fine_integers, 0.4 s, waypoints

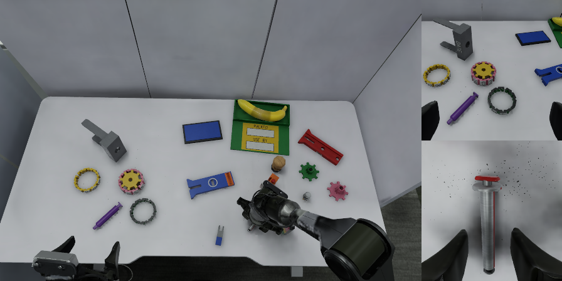R 230 -127 20, 3 -7 -100, -60 -80 4, 37. L 112 275 246, 84 -10 -53, -8 -100 6, 100. Camera 17 27 952, 46 0 -89, 3 -100 2
23034,-12729,2026,29237,-9836,801,3650,11225,27539,24649,26698,-625,14766,9980

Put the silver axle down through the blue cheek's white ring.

23163,-12936,1635,29277,-9998,762,0,11225,27535,24651,26697,-625,14766,9980
